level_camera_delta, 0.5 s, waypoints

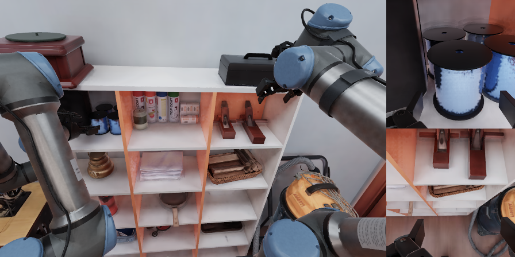R 290 272 654, -4 87 50, 99 -2 12, 88. L -469 530 854, 23 31 92, 97 1 -24, 88. Camera 593, 3 52 85, 100 -6 0

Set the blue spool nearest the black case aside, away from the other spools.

L516507562500500500500
